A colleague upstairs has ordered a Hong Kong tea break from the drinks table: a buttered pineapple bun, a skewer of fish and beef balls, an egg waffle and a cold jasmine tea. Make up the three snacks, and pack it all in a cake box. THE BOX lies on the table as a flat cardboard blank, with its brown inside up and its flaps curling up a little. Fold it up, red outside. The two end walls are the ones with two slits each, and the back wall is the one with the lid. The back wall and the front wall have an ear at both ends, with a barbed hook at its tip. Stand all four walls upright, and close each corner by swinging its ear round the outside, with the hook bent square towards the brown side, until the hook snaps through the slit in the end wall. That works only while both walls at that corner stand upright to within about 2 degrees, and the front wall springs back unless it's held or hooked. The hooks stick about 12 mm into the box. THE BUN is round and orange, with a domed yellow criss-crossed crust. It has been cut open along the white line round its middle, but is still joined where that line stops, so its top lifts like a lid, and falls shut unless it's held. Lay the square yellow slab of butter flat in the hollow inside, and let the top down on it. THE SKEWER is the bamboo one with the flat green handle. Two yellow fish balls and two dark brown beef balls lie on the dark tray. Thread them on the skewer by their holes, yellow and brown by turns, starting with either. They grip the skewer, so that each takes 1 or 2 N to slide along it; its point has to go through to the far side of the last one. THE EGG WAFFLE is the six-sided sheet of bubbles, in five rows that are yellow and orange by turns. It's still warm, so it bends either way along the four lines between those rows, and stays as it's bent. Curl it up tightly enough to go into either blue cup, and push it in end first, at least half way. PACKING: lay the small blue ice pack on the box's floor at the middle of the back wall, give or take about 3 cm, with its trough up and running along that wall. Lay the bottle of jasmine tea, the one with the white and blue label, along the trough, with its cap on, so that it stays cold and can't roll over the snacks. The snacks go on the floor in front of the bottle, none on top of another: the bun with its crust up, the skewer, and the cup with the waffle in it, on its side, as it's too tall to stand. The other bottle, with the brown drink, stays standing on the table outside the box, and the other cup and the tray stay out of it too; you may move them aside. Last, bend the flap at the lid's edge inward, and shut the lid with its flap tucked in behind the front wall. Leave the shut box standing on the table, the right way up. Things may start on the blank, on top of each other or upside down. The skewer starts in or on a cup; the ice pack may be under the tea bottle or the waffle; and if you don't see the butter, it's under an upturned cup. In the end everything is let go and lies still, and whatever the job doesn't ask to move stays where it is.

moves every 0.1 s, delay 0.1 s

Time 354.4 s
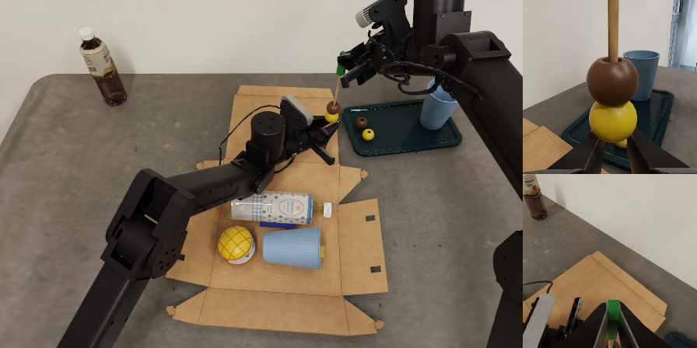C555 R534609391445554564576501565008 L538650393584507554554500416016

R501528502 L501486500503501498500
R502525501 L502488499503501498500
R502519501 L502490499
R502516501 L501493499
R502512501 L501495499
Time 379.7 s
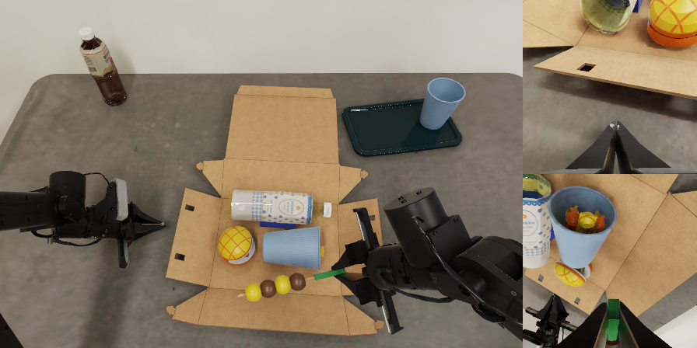C555 R527646307447581524517538409008 L447673343580556522521508403000

R495547513489518508493 L503508486491500498500
R495535517494513507493 L503508485491500498500
R495527518496510506493 L503508485491500498500
R495510515500505505493 L502506488494500498500
R496498509503502504493 L502503493496500499500
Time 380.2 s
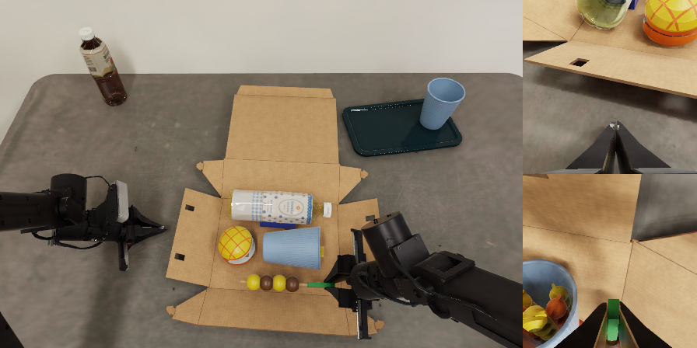C555 R528669310449583520493520402008 L448675341580557520522503402000

R496493505503500503493 L501501496
R497494504502500502493
R497495503
R497494503502500502493
R497495503
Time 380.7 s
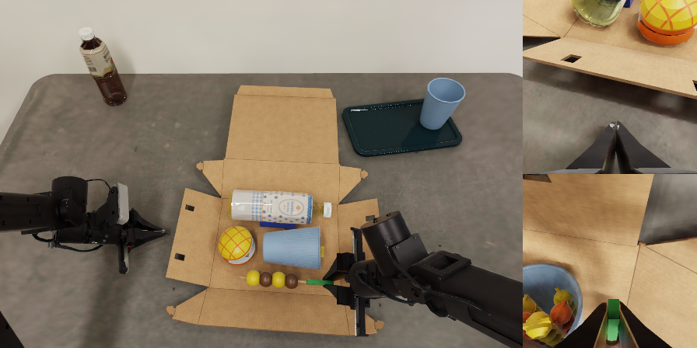C555 R527669311448582522492520402008 L448675340580557518522501402000

R498497502
R499498501
hold
hold
hold
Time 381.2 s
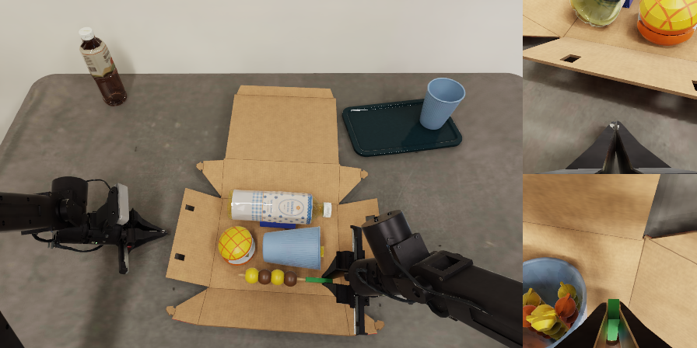C555 R527668312447582523491521403008 L448675340580557518522501402000

hold
R500507502501499499493
R499514504501499497493
R500515504
R502514503
R502511503
R502511503
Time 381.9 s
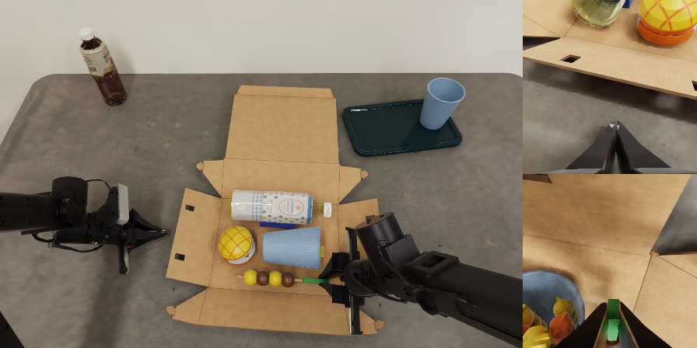C555 R526673313448582522493521403008 L448675340580557518522501402000

R502507502
R502504501
R503502500
R503503500
R503503500
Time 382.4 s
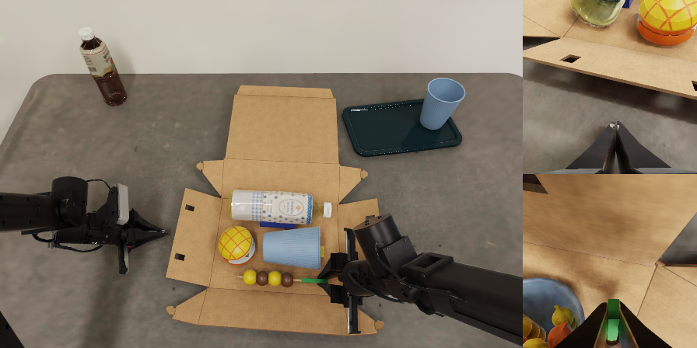C555 R526675314447582523493522403008 L448675340580557518522501402000

R503502500
R503502500
R502501499
hold
hold
hold
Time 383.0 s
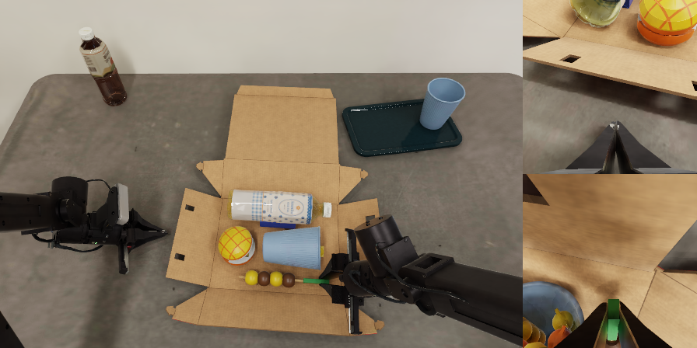C555 R526675314448583523493522403008 L448675340580557518522501402000

hold
R500501500499500500514
R500501500499500500511
R500500500500500500508
hold
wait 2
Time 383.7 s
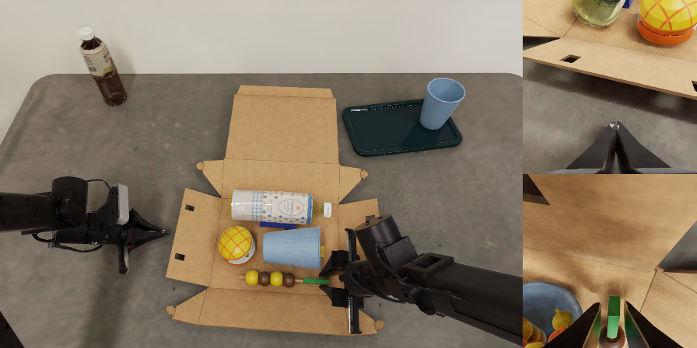C555 R526675314448583523493522403017 L448675340580557518522501402000

hold
hold
R500488497
R500476494
R499468493
R500469491
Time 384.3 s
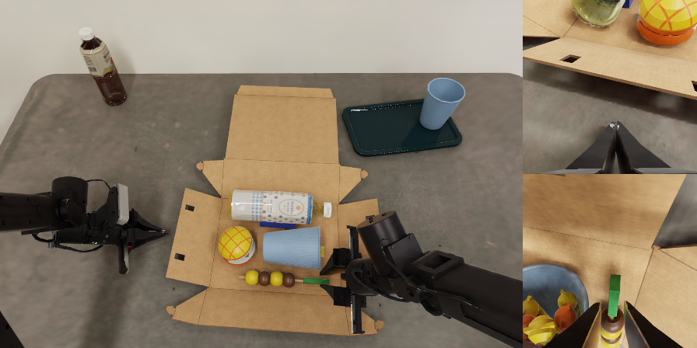C555 R526669313448582523493523403017 L448675340580557518522501402000

R502468494503491497500
R504467497508482495500
R514478504513473494500
R524492508514469494500
R528499510516467494500
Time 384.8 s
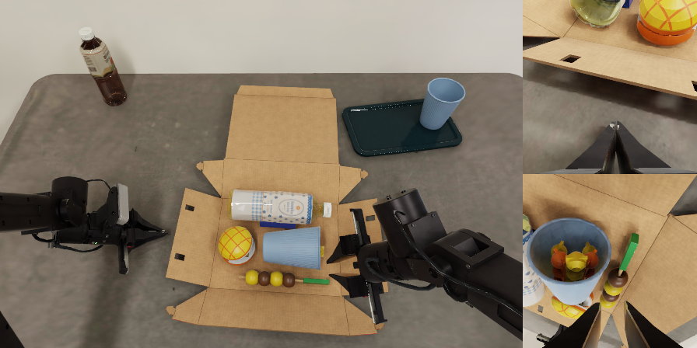C555 R529655313447582521515534407017 L448675340580557518522501402000

R525498510519465496500
R523497510520464497494
R522498511521465498494
R521498510523465498494
R521497510524465499500
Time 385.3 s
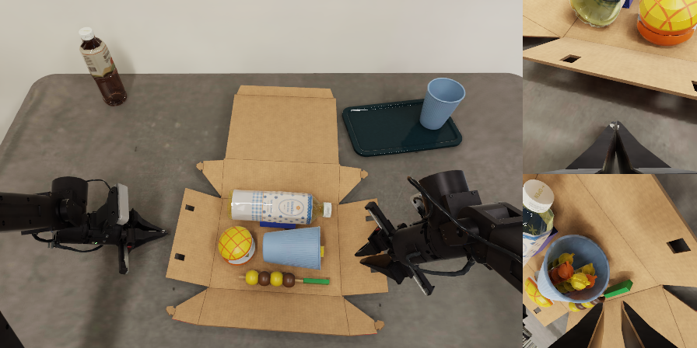C555 R542656318443581515558552438012 L448675340580557518522501402000

R521497511525465499500
R521497511526466500500
R520498511527467500500
R520498511528467501500
R520499511530468501500
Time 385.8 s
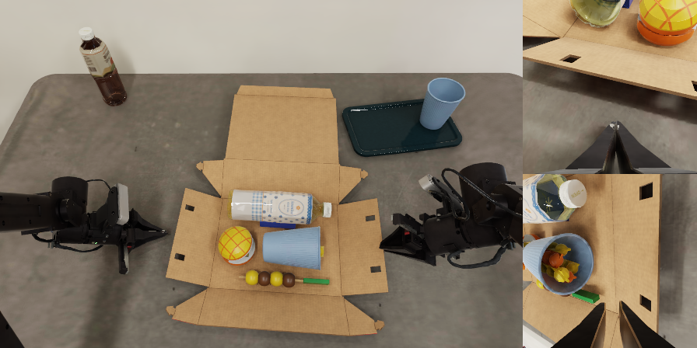C555 R554656323437577514577564494010 L448675340580557518522501402000

R520500511531469501500
R519502512532470500495
R519504512533471500495
R516510511534473500493
R513516509535474501500
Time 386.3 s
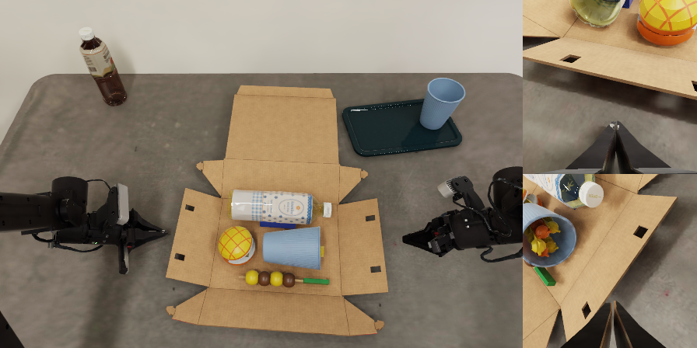C555 R565660328432571518567551554001 L448675340580557518522501402000

R505523508537476500500
R499528507537478499500
R490526507533482499500
R484521507529485499500
R486509506518491500500
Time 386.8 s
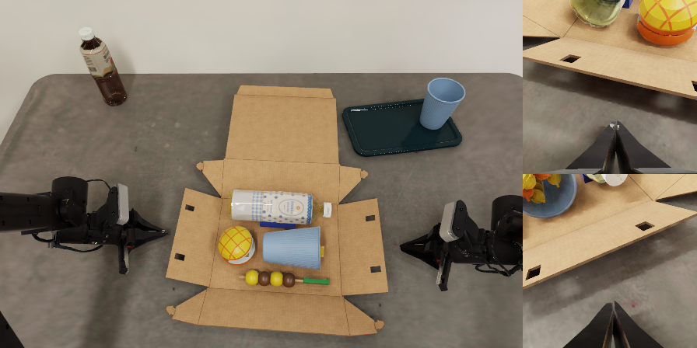C555 R567672329427563527545516588000 L448675340580557518522501402000

R493500504509496501500
R497496503504499502500
R497496501502500503500
R496496500501500503500
R497496500501500503500
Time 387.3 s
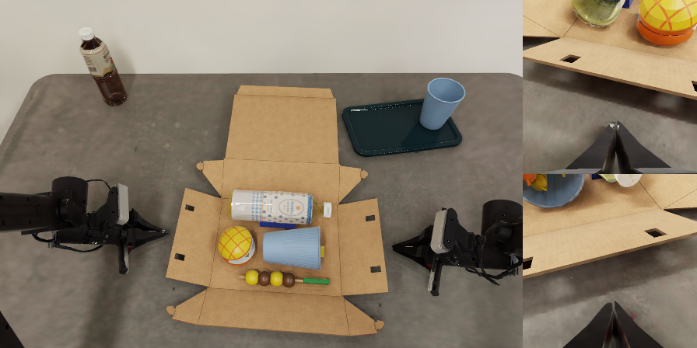C555 R564676330426560530539501592000 L448675340580557518522501402000

R498497500
R498499500
hold
hold
hold
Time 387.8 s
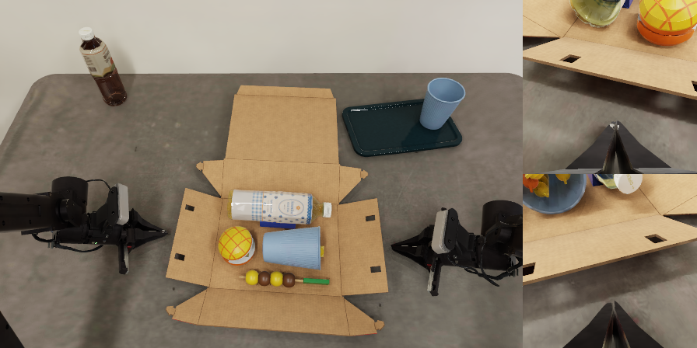C555 R563675330425558531539501592000 L448675340580557518522501402000

R491501501 L509500500
R482502501 L518500499
R482502502 L519499501
R487501504 L514499503
R487485504 L514485503
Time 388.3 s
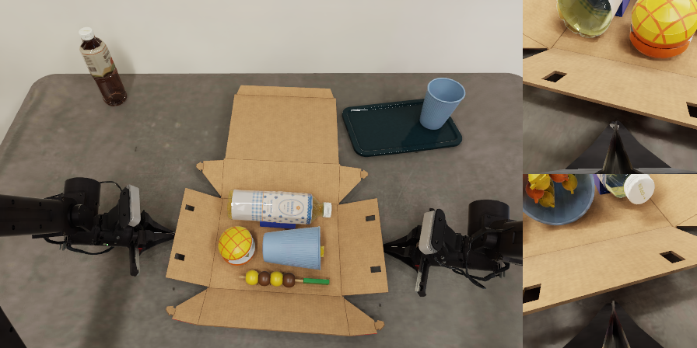C555 R557675330424557530538502593000 L454676339581556517521499402000

R483469503 L517470502
R478467503 L522467501
R472471503 L528469500
R470479503 L531476500501500497500
R469483503 L532481500501500497500
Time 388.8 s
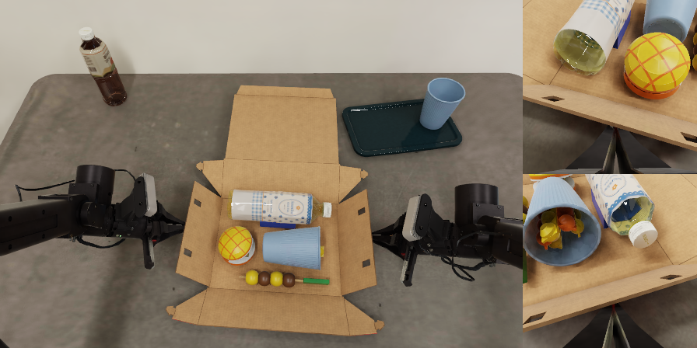C555 R548664331426560531539501592000 L463666338579559518522500403000

R470488504 L532485500501501497500
R470492504 L531488500502501497500
R475494503502499502500 L525491501502501497500
R481495503 L520493501502501497500
R488495503502498502500 L514493501502502497500
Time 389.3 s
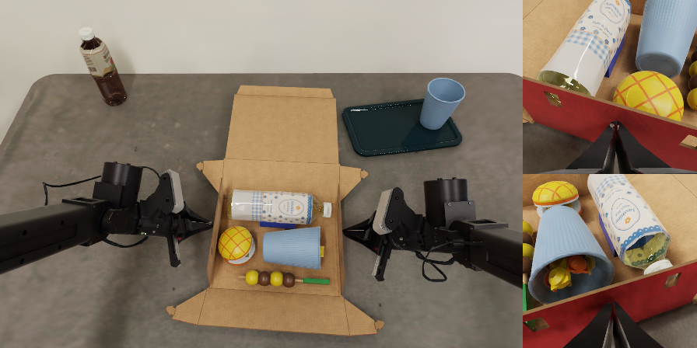C555 R537662332426560531540502592000 L474663337579559518524498403000

R492495502502498502500 L509492502503502497500
R494495502502498502500 L507492502503502497500
R494495502502498502500 L507493502503502498500
R507495501503498502500 L495493503504503498500
R519495500503498502500 L482493504504502498500
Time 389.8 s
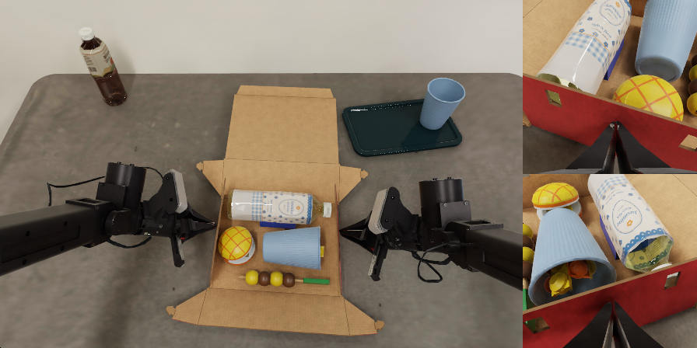C555 R536662332426560531540503592000 L475663337579559518524498403000

R518497500 L484494503502502498500
R509500500 L490498502
R503500501 L497499502
R504500502 L497500503
R504501502 L497499503
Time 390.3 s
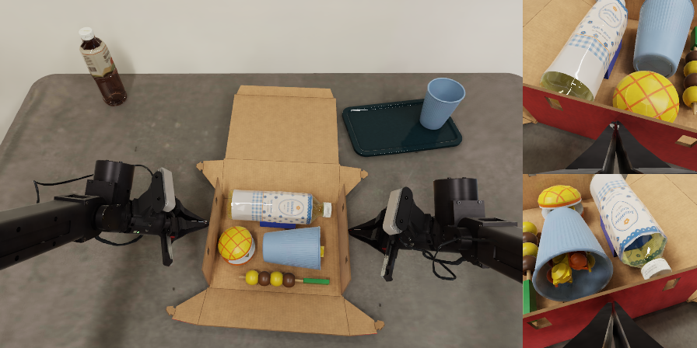C555 R540660332424557530538502593000 L471661337581556517521499402000

R503501502 L497499503
R502501502 L497500502
R502501502 L498500502
R502501501 L499500502
R502501501
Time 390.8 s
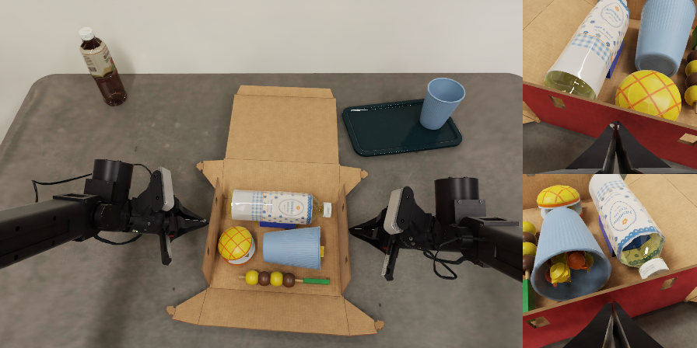C555 R540660332424557530538501592000 L471661338581556517521499402000

hold
hold
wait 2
R503490493499499501500 L496490494
R506480487499497501500 L493480489499502499500
R514488468497494502500 L482488472498505498500
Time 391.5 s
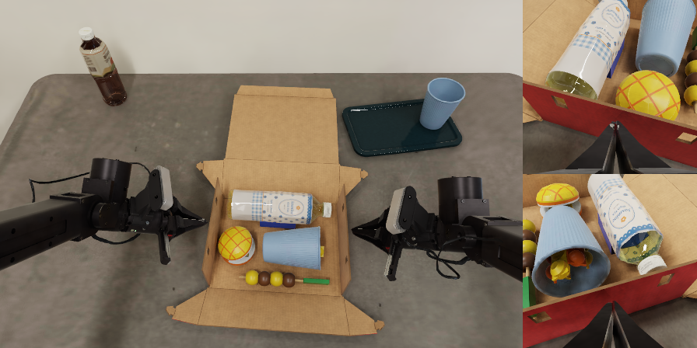C555 R542658331425558531538501592000 L470659337580557518522500402000

R521502450496492504500 L473502456496508497500
R523513441494490505500 L468514446495509497500
R521514443496489505500 L469516444495511496500
R518513445497489506500 L471517445496511495500
R516513446497489506500 L473517446496511495500
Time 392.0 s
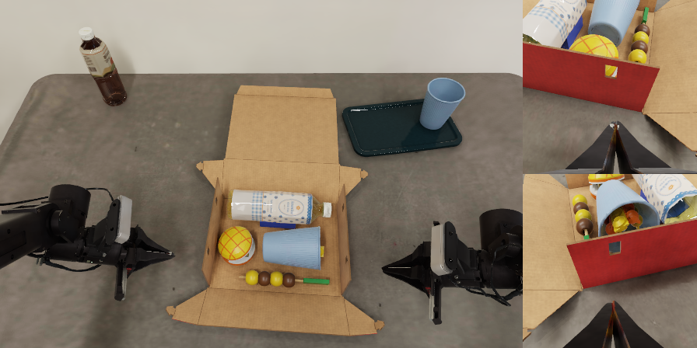C555 R553661311420557519529508595000 L456662319583555506512494401000

R512514448498490506500 L479517449496510496500
R511516450498491504500 L484518452497509497500
R497517465498492503500 L499519466498507497500
R485517480499494502500 L512518480499505498500
R487510492500497501500 L512511492
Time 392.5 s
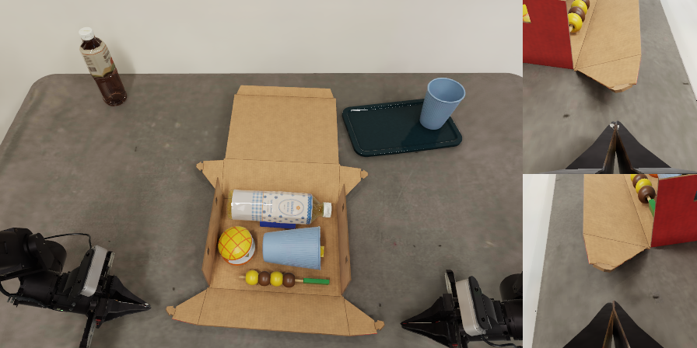C555 R558670291416553506516513598000 L449671300585552493499489401000

R494502498 L506503497
R496497499498501502500 L503498497498499498500
R496497498498501503500 L503498495497499498500
R496497498498501503500 L503498496497499498500
R497497498 L503498496497499498500
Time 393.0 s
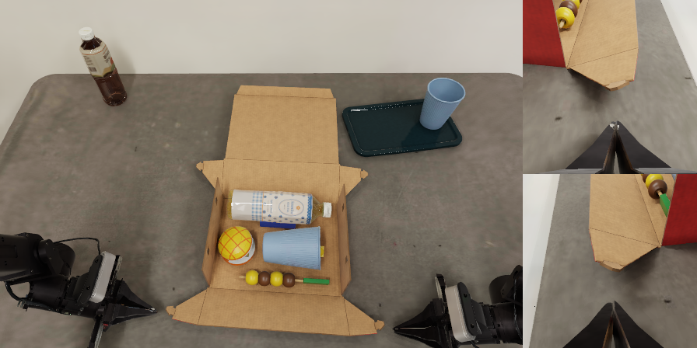C555 R556672291416553505514512598000 L450673300585552493497491400000

R498498498 L503498497498500498500
R499499499 L502499497
L501499498
hold
hold
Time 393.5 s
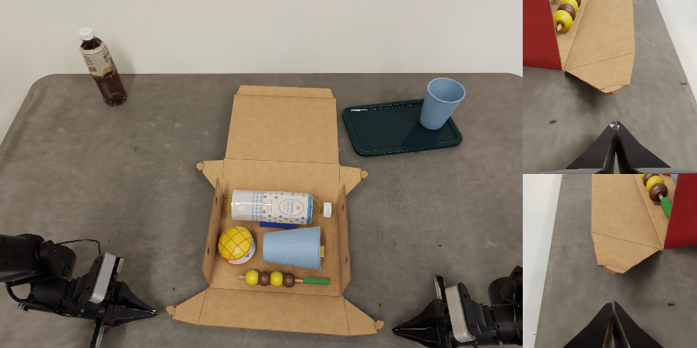C555 R555671290415552505514514598000 L451672299586551492498488401000

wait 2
R492499501 L508500500
R484499502 L517499500
R485500503 L516499501
R490501504 L511500503
R495496506 L506495505
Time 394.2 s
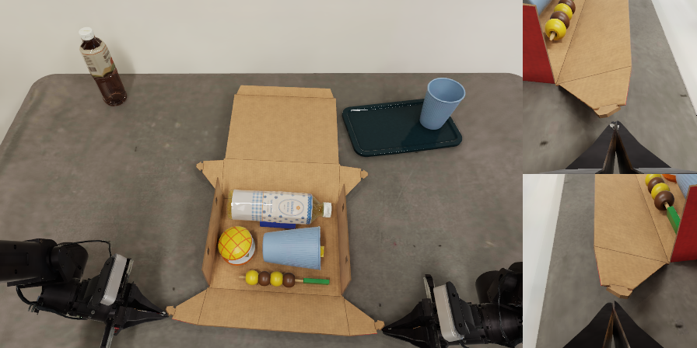C555 R550671290415552504513514598000 L456672298586550491496489401000

R497490508 L505489508
R496490507 L506488508
R493491505 L508490507
R492494504 L508493505
R493496505 L508495505
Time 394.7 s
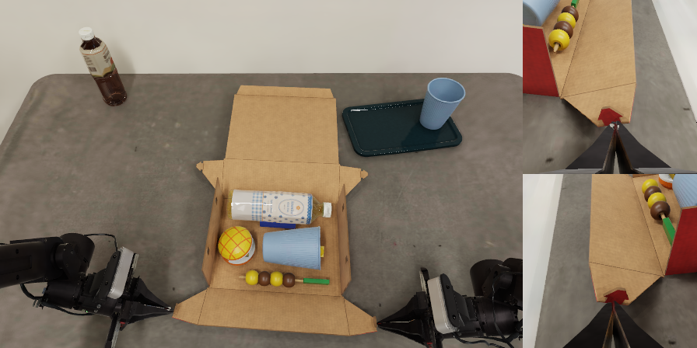C555 R548668292415553504513514598000 L458669299585551491497488401000

R496499504 L505498504
R499500503 L502499503
R508500502 L492499503
R516500501 L484499503
R511516500 L489516503
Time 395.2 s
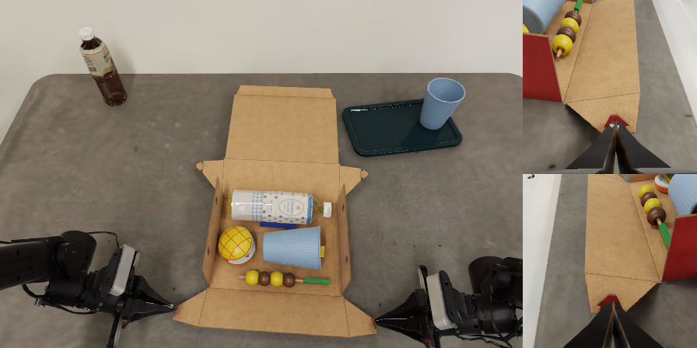C555 R548667293414551506515515598000 L458668300586550492498487401000

R502533499 L497533502
R494529502502499497500 L506528503
R490517505503500497500 L511515503503500502500
R490506505 L512505503
R490502505 L511502504
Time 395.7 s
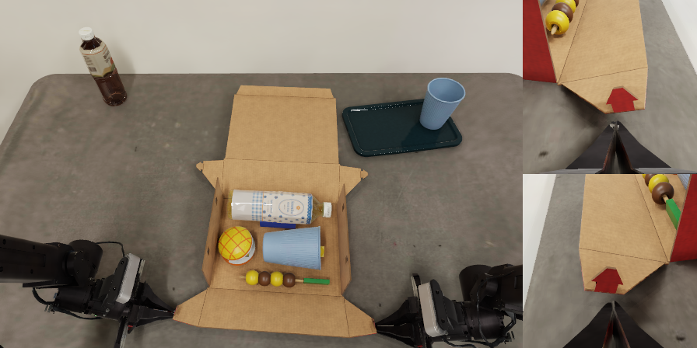C555 R547675292415552504513515598000 L459676300586550491497488401000

R495493508 L506493508
R500485512 L502485511
R499482512 L503481512
R496483510 L506481510
R493486508 L507484509
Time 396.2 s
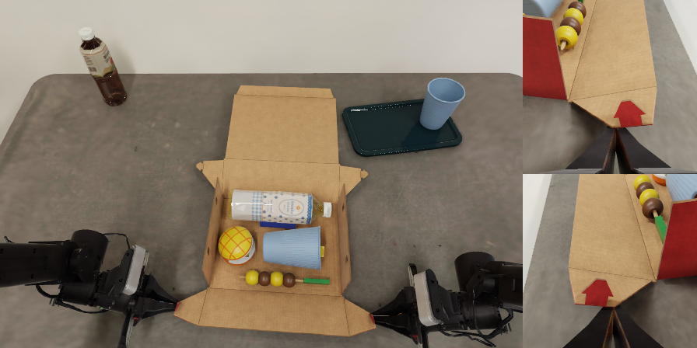C555 R545671296415553505514514598000 L462672302586551492498488401000

R493487508 L508487508
R494490507 L507490507
R495493506 L506492506
R497496504 L504495506
R498497504 L503496506
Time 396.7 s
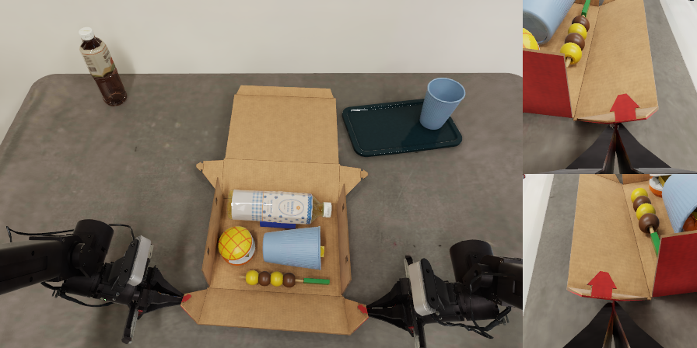C555 R542667297416553504515515598000 L465668304585552491498487401000

R510497504503500501500 L491497506
R521497503503500501500 L479497507
R516499501 L483498505
R506500498 L493499501
R502501500 L499500502
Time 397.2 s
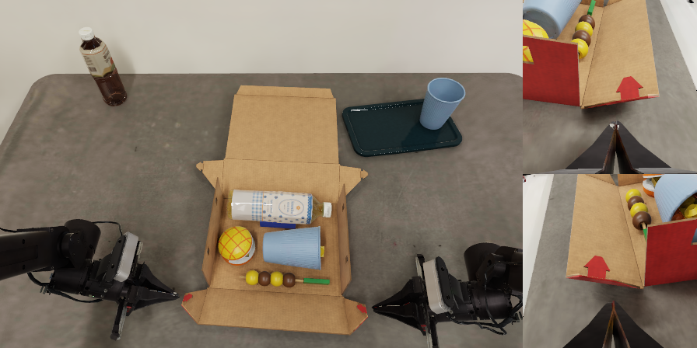C555 R547666298414551505515515598000 L460667305586550492499487401000

R502502501 L498500503
R502502502 L499500504
R502502502 L499501504
R502502502 L499501503
R502501501 L499501502
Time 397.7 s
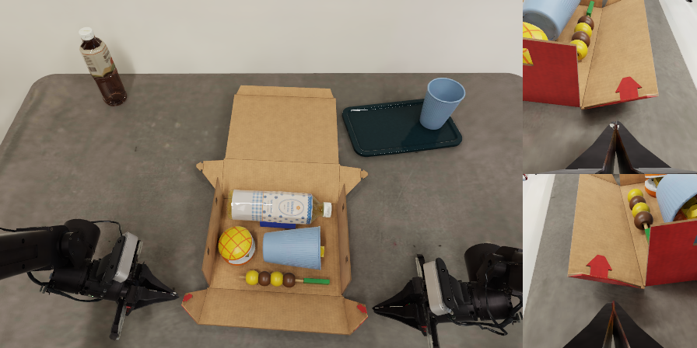C555 R547666298415552505515514598000 L460667305586550492498488401000

hold
hold
hold
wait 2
R513496506 L487496507501500499500
R527492511501501501500 L474492514502499499500
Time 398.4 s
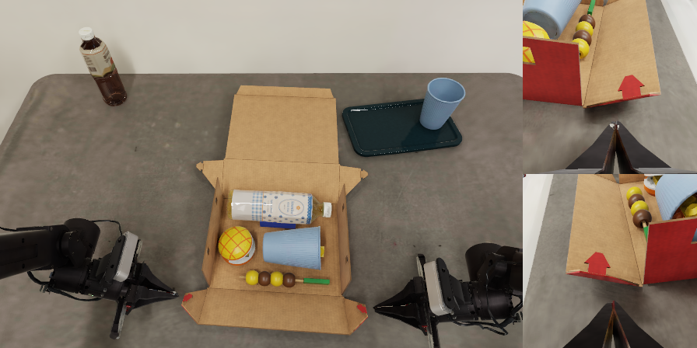C555 R548666299415553506515513598000 L459667306586551493498489401000

R527494533504501502500 L477494535503499499500
R519498550505501502500 L487497552504499498500
R514500566507503502500 L494500567506498497500
R510500571507505503500 L498500570506496496500
R508501573507506504500 L502501571507495495500
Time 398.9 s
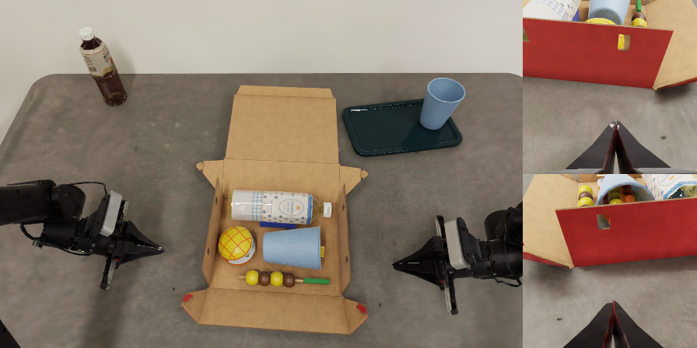C555 R560666320415552513518505598000 L451666330587550499502496400000

R507502574507506505500 L504501572507495495500
R506503574506505505500 L504501573506495495500
R504503573506505504500 L505502572505495495500
R502503567505505504500 L506503564504496495500
R500504561504504504500 L508504558503497496500
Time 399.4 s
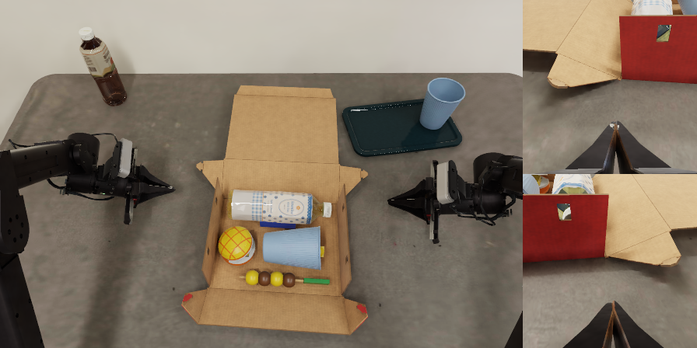C555 R564668355415547525525494597000 L451668365588545512510508401000

R492507543502503504500 L514507540502498497500
R484511528501502503500 L520510525501499497500
R487507514 L515507511
R494502507 L507503504
R500500503 L502500501
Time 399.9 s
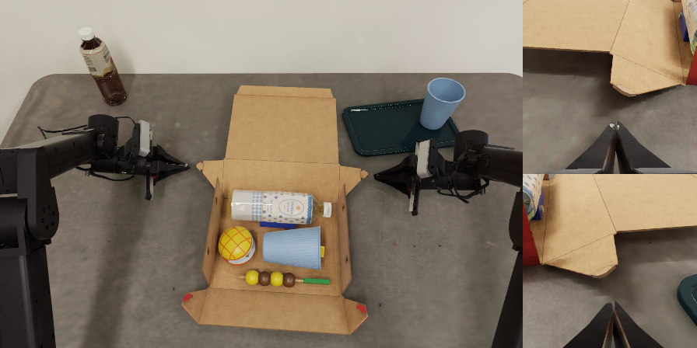C555 R561672370415545529529492595000 L456672379589543516512510401000

hold
hold
hold
hold
hold
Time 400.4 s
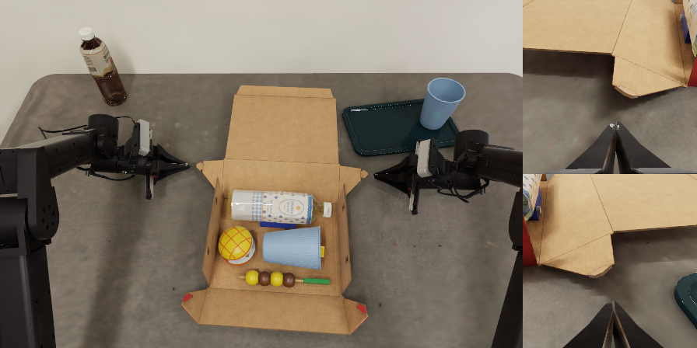C555 R561672371415544530529492595000 L456672379589542516513510401000

hold
hold
hold
R492500500 L509500500
R484500501 L517500500
R483499501 L517500500
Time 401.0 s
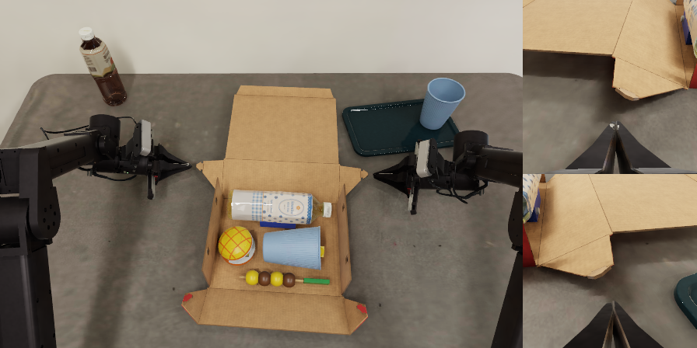C555 R560672371415543530529492595000 L458672379590541515512510401000

R487498502 L511498501
R494493498 L503491498
R496487494 L501486494
R494487495 L504486495
R492491496 L507490496
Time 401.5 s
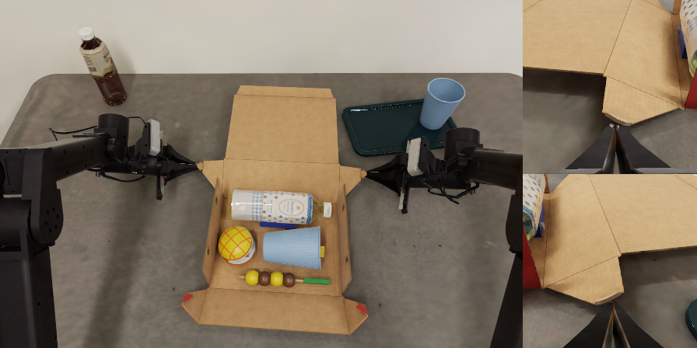C555 R555668370414542530529492595000 L463670378590541515512510401000

R490498498 L509495497
R491500499 L508497498
R495500500 L504498500
L503499500
R507500500 L495499500
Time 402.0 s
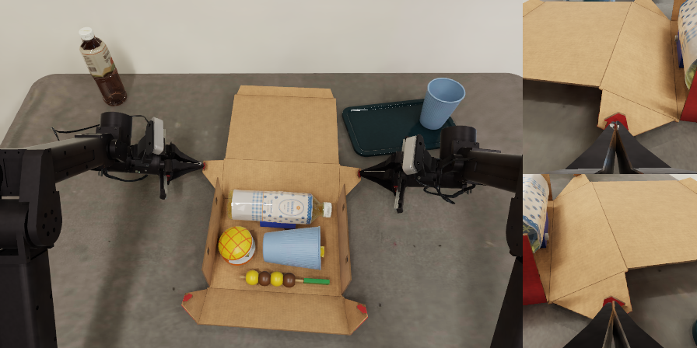C555 R552667369414542529529493595000 L465668377590541516513509401000

R515501499 L486499501
R513516498 L488513500
R504532496 L493529499
R491528497 L506527497
R485513500 L513515498
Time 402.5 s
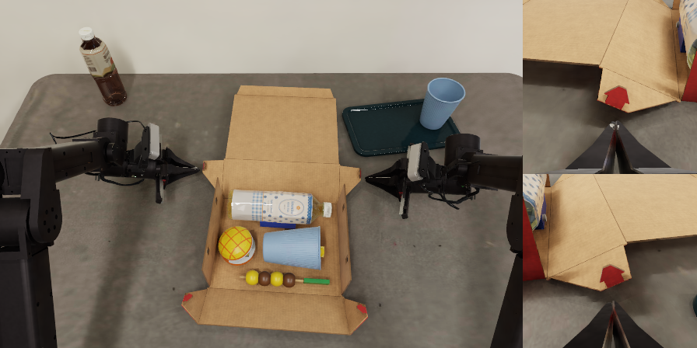C555 R556673368415543530530494595000 L462674377590541515513509401000

R485502503 L514503501
R488501502 L511501501
R494494499 L504495497
R498488495 L500487494
R498484494 L500482493
